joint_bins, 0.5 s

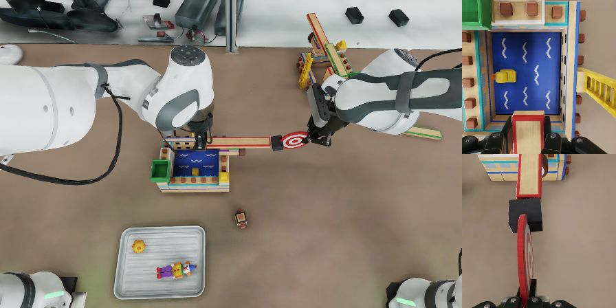R joints -11 11 37 -135 32 148 -94, 455 -230 142, -4 41 -91, 100 7 -1, 5. L joints -59 24 13 -111 -8 133 -132, 438 86 140, 0 -1 -100, 100 3 0, 32. Camera 11 -1 904, 45 0 -89, 2 -100 1

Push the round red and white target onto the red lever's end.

130 128 126 133 116 123 135 0 128 128 128 128 128 128 128 0
